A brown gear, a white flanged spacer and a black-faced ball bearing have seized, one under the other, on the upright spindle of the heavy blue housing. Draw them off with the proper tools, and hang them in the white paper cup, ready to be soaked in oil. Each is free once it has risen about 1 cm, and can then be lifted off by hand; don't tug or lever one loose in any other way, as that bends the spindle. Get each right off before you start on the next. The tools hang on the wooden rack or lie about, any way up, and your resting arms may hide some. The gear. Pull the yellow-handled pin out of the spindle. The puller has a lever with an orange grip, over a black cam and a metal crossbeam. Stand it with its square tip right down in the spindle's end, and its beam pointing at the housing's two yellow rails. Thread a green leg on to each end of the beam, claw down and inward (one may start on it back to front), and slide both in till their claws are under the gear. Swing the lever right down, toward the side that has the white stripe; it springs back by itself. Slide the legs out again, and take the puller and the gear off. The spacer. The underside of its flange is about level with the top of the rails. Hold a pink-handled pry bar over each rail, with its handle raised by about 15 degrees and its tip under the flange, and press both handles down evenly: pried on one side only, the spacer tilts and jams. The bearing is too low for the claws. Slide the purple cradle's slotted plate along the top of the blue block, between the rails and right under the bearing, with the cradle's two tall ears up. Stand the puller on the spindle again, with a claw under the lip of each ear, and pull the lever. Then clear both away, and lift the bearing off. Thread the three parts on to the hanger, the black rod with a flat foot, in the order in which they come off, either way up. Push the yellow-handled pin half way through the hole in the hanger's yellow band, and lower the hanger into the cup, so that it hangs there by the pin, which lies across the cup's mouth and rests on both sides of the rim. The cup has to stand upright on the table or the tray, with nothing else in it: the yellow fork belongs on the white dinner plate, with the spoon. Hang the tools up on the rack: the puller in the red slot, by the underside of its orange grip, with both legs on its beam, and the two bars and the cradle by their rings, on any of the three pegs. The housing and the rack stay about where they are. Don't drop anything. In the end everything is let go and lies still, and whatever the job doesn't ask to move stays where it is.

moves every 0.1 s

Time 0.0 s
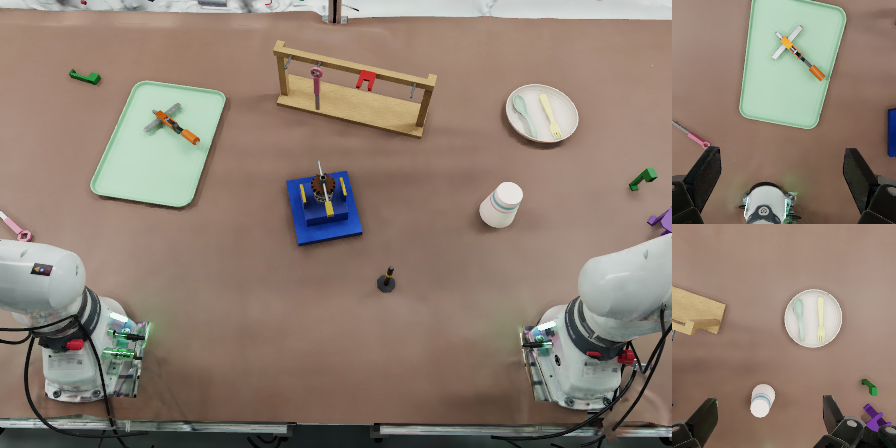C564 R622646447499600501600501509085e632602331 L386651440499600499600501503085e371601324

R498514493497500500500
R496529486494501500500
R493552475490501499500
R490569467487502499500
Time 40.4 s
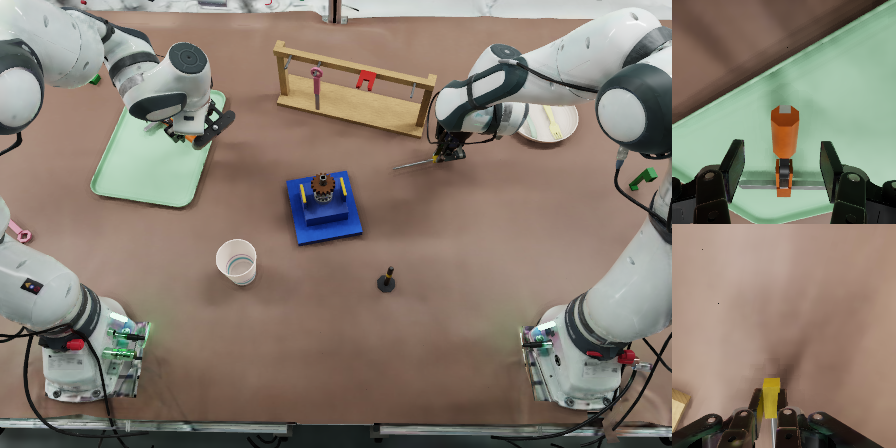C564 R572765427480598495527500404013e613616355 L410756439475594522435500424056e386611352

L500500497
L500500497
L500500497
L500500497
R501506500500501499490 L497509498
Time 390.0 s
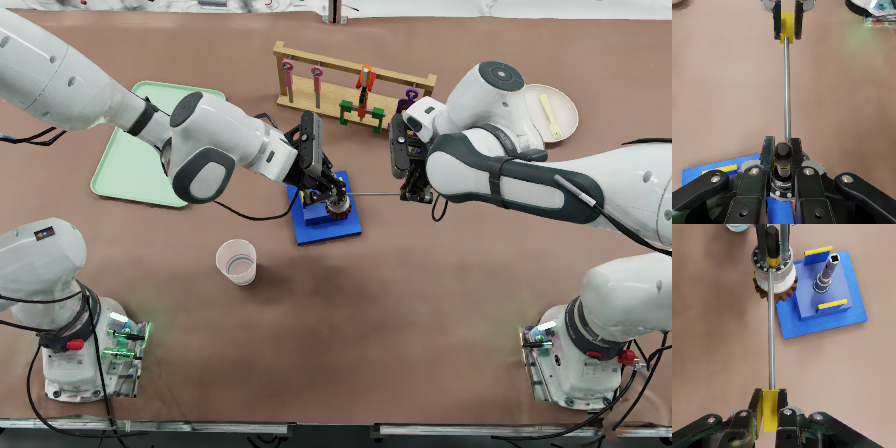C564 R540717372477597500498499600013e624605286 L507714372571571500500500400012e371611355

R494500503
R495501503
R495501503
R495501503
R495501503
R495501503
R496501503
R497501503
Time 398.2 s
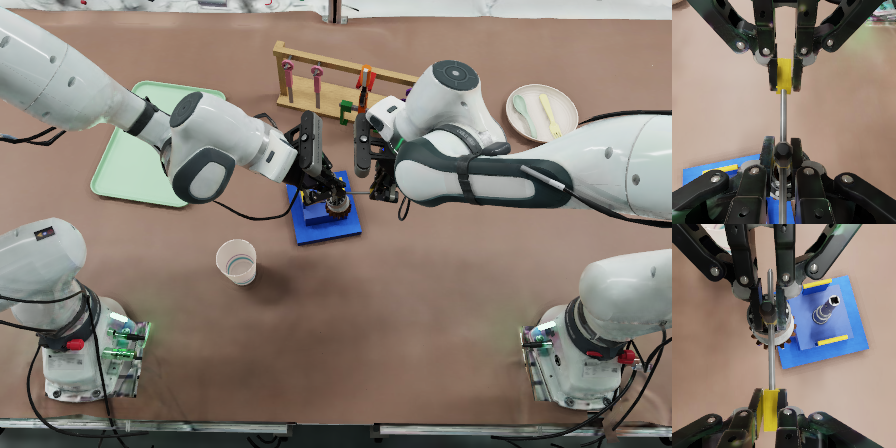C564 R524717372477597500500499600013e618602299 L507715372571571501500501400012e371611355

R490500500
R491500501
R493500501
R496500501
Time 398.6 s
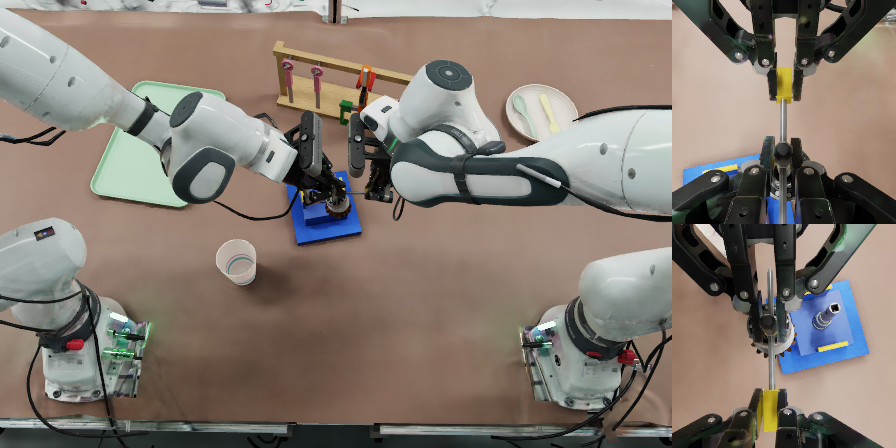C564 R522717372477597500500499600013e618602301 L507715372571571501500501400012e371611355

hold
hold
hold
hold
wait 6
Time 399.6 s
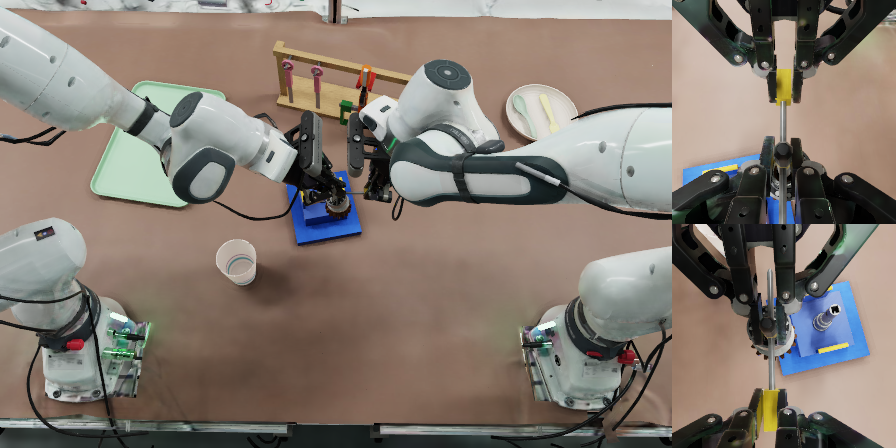C564 R522717373477597500499500600013e617602301 L507715372571571501500501400012e371611355

R500499500500500499529
R500499500500500499529
R500499500500500499529
R501501498499500499520
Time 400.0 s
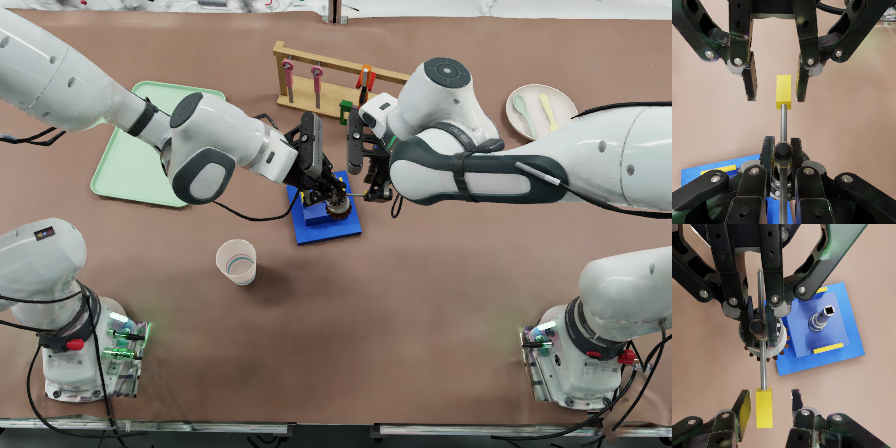C564 R521716374477597502500498600039e617602301 L507714371571571500500500400012e371611354

R501502495499499499507 L499500502
R501503493 L499500502
R501503492 L499500502
R501503493 L499500502
R501503493 L499500502
R501503493 L499500502
R501503493 L499500502
R501503493 L499500502
R501503493 L499500502
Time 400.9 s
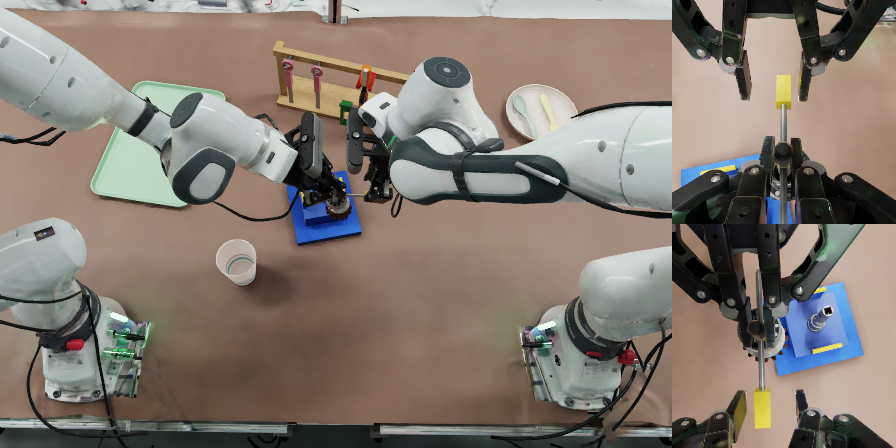C564 R521717374477597502500498600043e617602301 L507714371571571500500500400012e371611354

R501503494 L499500502
R502502495 L499500502
R502502496 L499500502
R505491497
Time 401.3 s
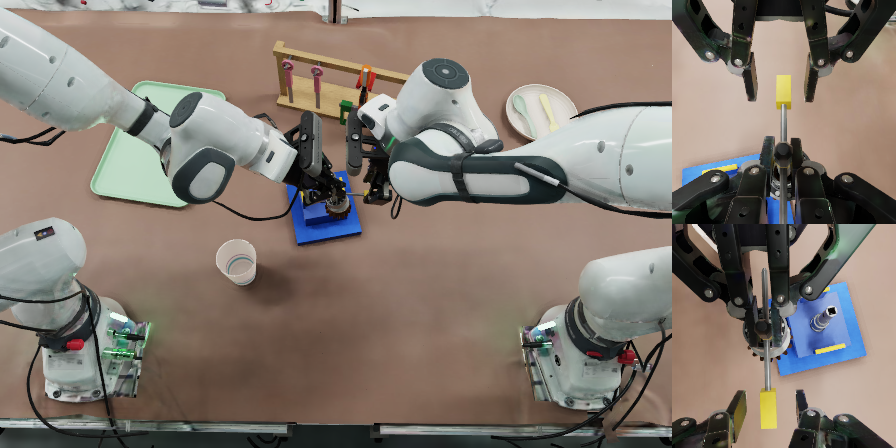C564 R521717373477597501500499600043e617602301 L507714372571571501501500400012e371611354

R507480497
R510469498 L487500493500508500490
R513459499 L473501486500515500490
R523453498 L455502478500525500490
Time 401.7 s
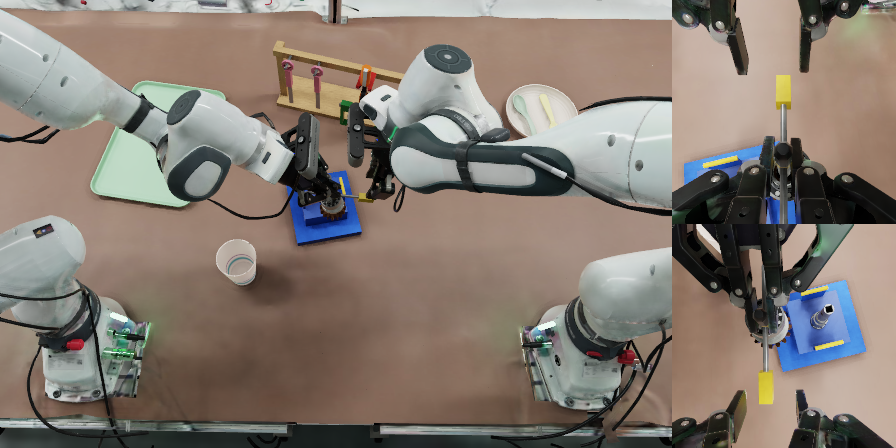C564 R523712374479598498500502600043e618602299 L502717371568574498494503400012e366611355

R532451496 L444499471498532498490
R544449493503499502500 L440492464495536495490
R551448492503499502500 L441484459493538491490
R552452491503499503500 L444479455492539489490
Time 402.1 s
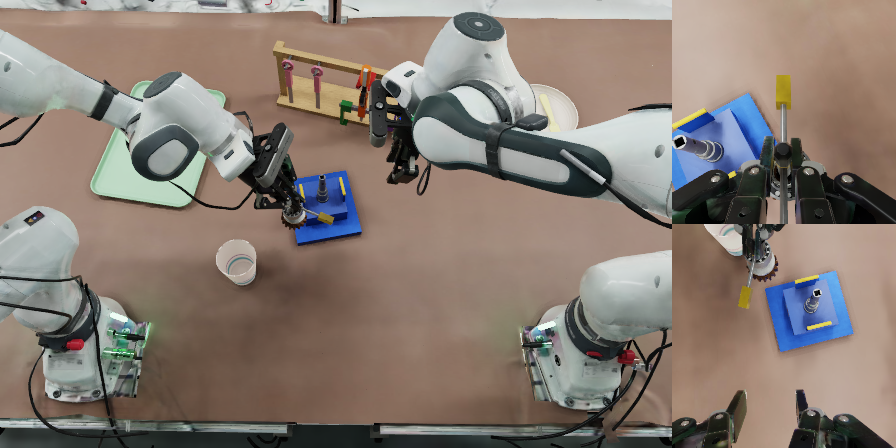C564 R532700375480598498501502600043e622603290 L484722367558579482468502405012e347617359

R550458489502498503500 L445477452492540488490
R541468488502498504500 L446478451493539489490
R533475487502498504500 L446479452494539490490
R521485488501498504500 L450481456496536490490
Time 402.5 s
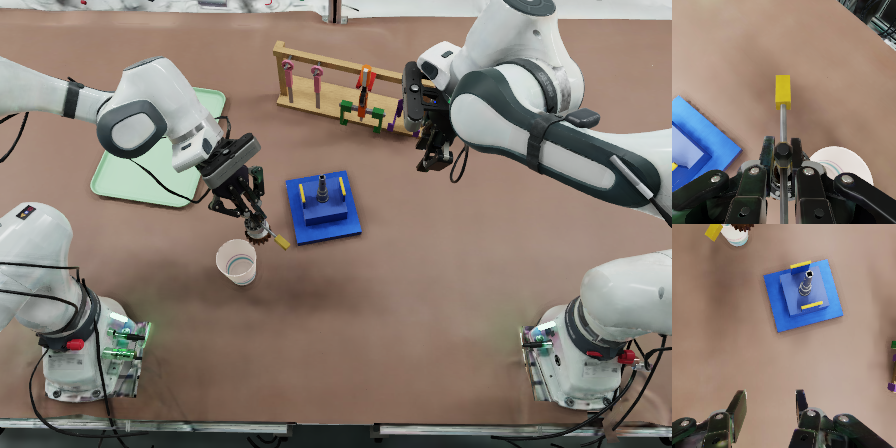C564 R545689376481598500502500600043e627607279 L462721357546576454433496426012e322635361

R512492487501498504500 L453484460497534491490
R506496488501497504500 L466492467498527491490
R503498488500497504500 L476500473498521492490
R503497489500497504500 L490507480498514492490
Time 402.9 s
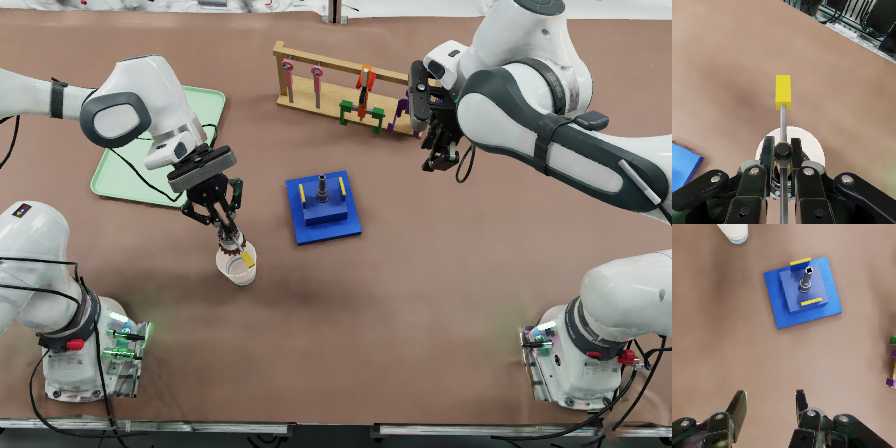C564 R547688375481598500502500600043e628607277 L450722351535575444417497444012e314643359

R503496489500497504500 L497514483498510493490
R503496489500497504500 L502509484497507493490
R503496489500497504500 L506502485497506493490
R503496489500497504500 L509496486498505493490
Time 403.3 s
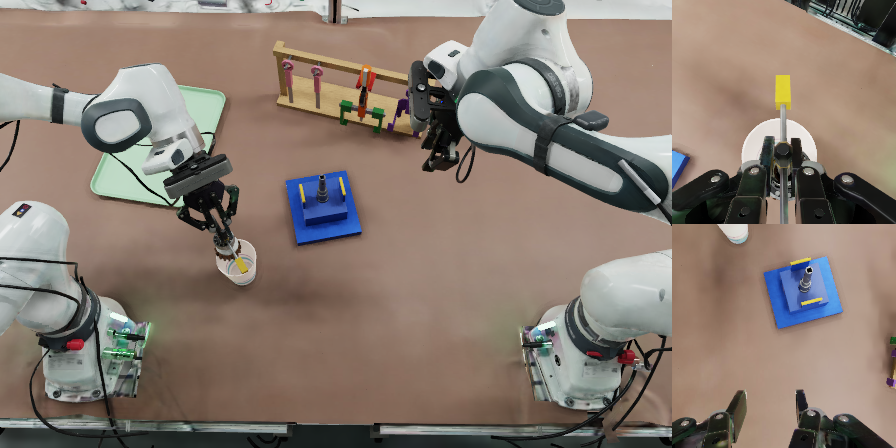C564 R547689375481598500502500600043e628607277 L447727350533575442416496446012e314644359

R502496489500497504500 L511493487498505493490
R503496490501498503500 L511493487498505493490
R503497493 L511493487498505493490
R502498494 L511493487498505493490
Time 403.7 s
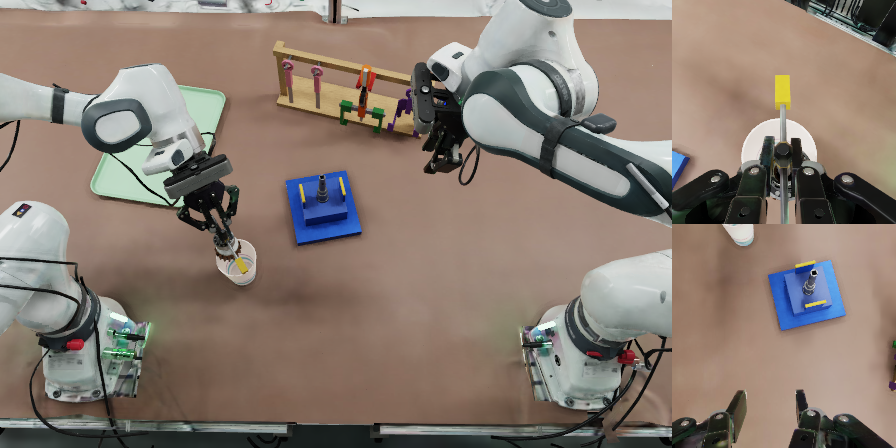C564 R547688374479598500500500600043e629608276 L447727350533575442416496447012e314644359

R501498495 L511493487498504493490
R501499496 L511493487498504493490
R500499496 L510493488498503494490
R500499497 L509493489498503494490
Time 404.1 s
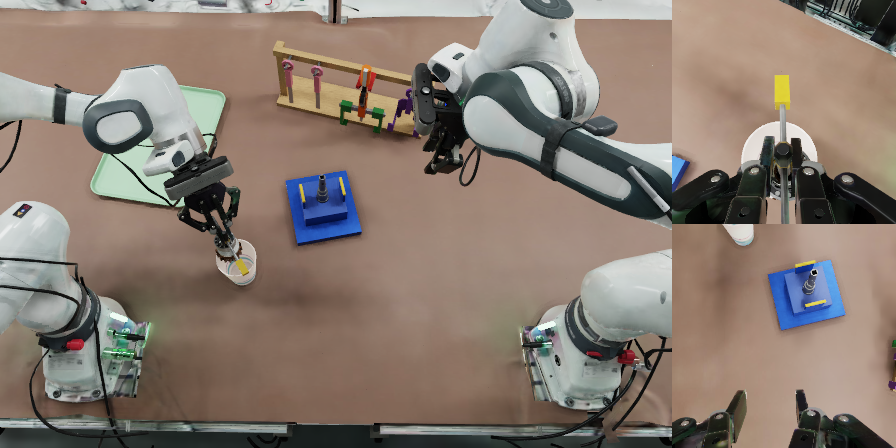C564 R547688373479598500500500600043e630608275 L448727349533575442415497448012e314644360

R500499497 L509493490498503494490
R500499497 L509493491498502494490
R500499497 L509493491498502494490
R500499497 L509493491498502494490
R501499497 L509493491498502494490
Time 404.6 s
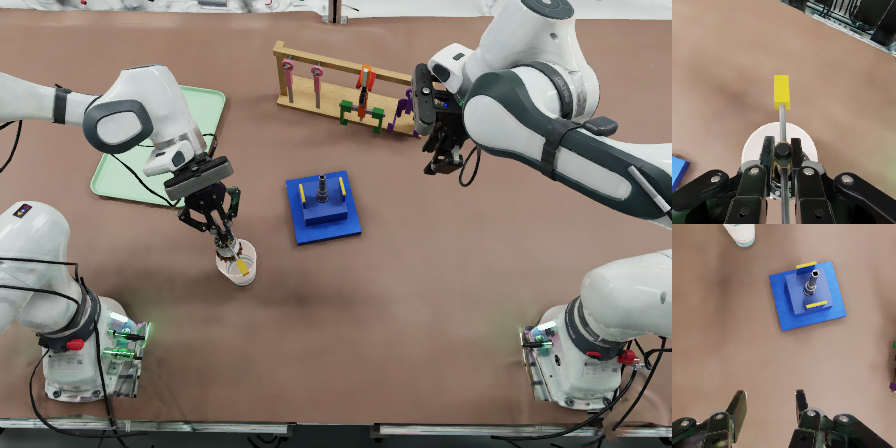C564 R547688373479598500500500600043e630608275 L448727349533575442414497448012e314644360

R501499498 L509493491498502494490
R501499498 L508494491497502495490
L505495493498501496490
L503497496
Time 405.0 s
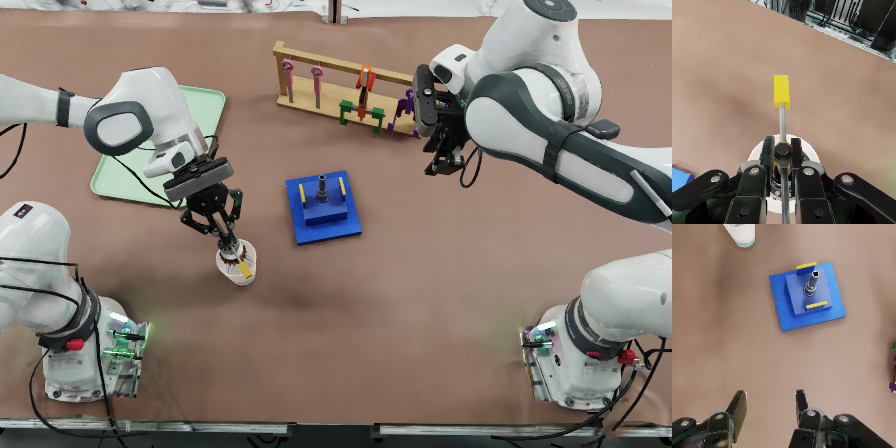C564 R547688373478598500500499600043e630609274 L450725347535572440414500450012e313647362

L501499499
hold
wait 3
L499506500
L499511500500501500490
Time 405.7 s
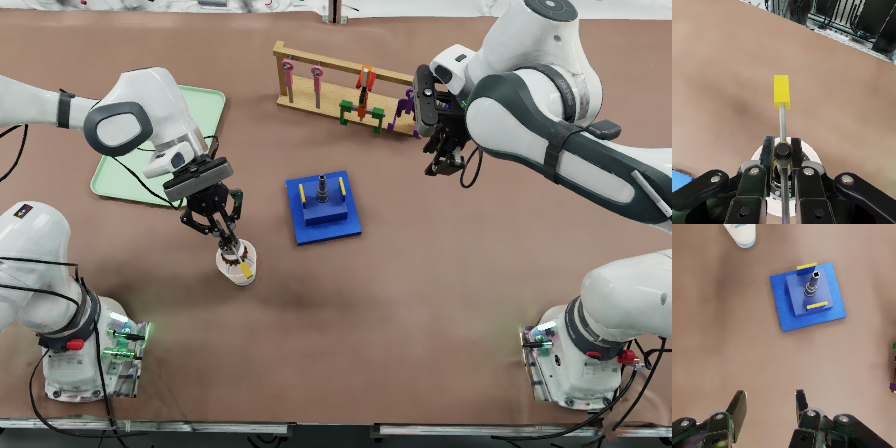C564 R547688372478598500499500600043e630609274 L450725347536571440414501450012e313648362

L499517500
L500521500
L500525500
L500527500
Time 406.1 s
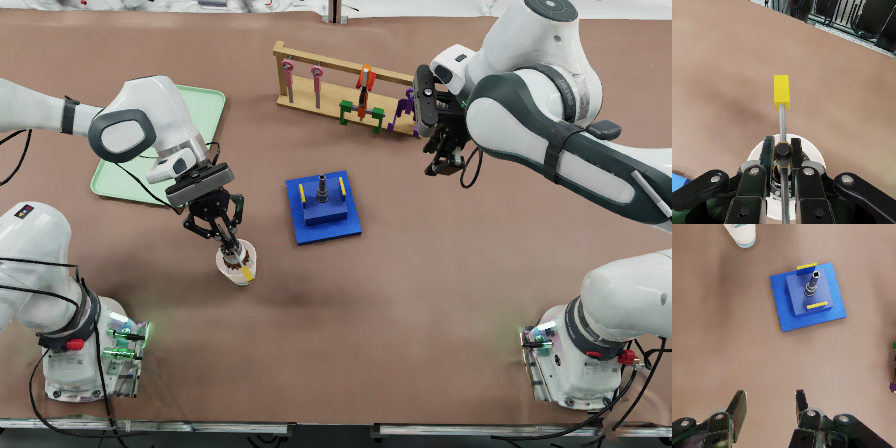C564 R547688372478598500500499600043e630609274 L450730347536570439413501450012e313650363

L499528501
L499529502
L498526502
L497524503502500503490
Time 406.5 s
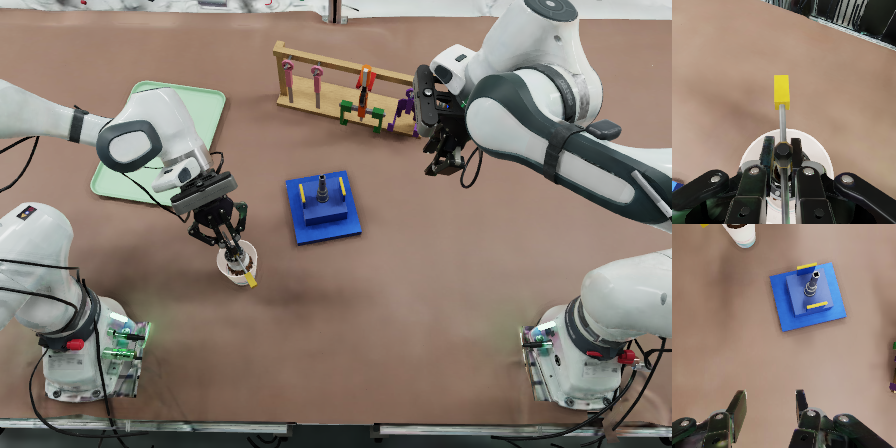C564 R547688372478598500500499600043e630609274 L451737346538569438414502450012e315652367

L496521505502501503490
L495519506503501504490e510491505
L494518507503501504490
L495517508503500504490
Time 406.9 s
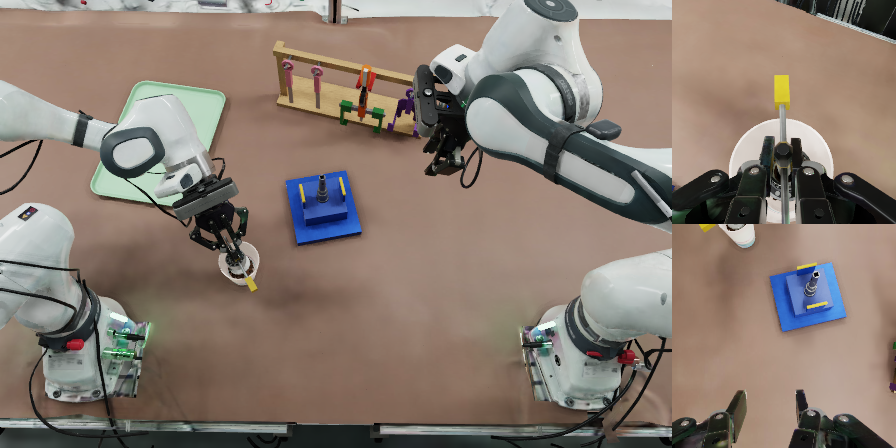C564 R547688372478598500500499600043e630609274 L451741345537569438413502450012e316653368

L496513508502500504490
L497510508502500503490
L497508508503500503490
L497507508503500503490
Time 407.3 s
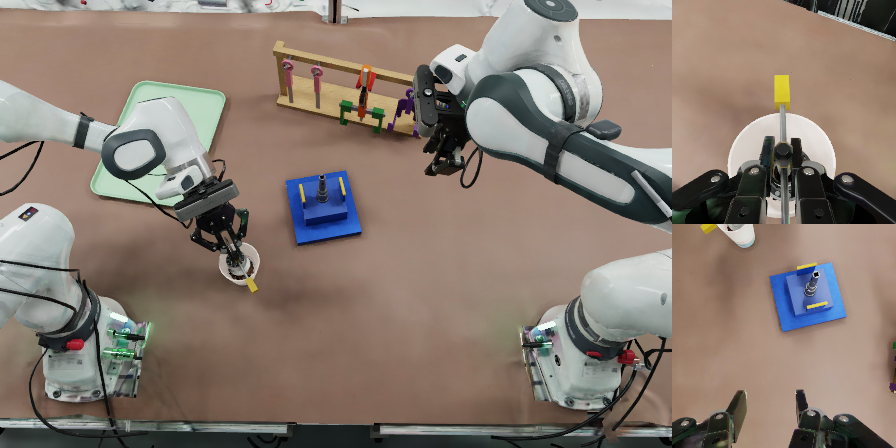C564 R547688372478598500500499600043e630609274 L451742345537569438413502450012e316653369

L496507508503500503490
L496507507502500504490
L496507507502500504521
L496506507502500504521
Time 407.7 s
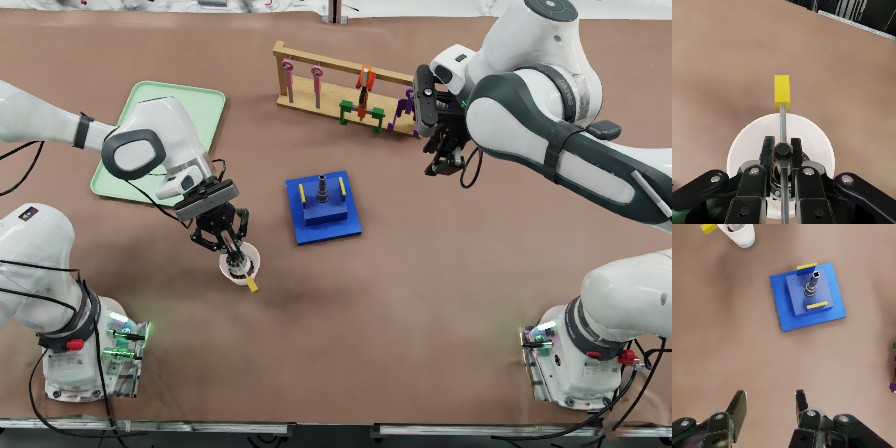C564 R547688372478598500499499600043e630609274 L451742345537569438413502450012e316653369

L496506507502500504522
L496506507502500504512
L496506507502500504500
L496506507502500504500
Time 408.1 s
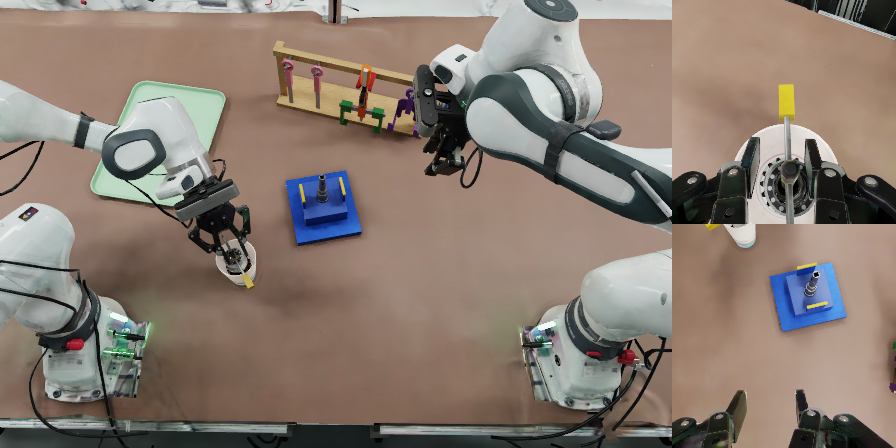C564 R547688372478598500499499600043e630609274 L451742345537569438413502450034e317653369

L496506507502500504500
L495506506502500504500
L495506504502500503500
L495504502501500503500
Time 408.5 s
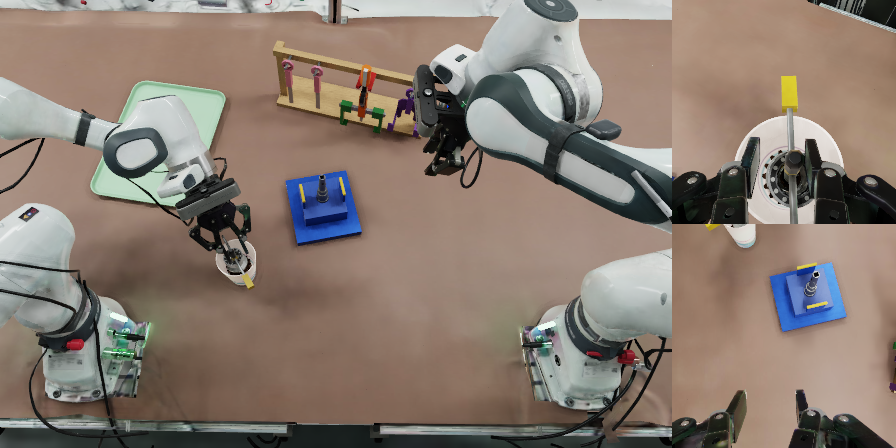C564 R547688372478598500499499600043e630609274 L451743347536570439413501450034e318652369

L496502500
L494494506
L491486512
L487478517
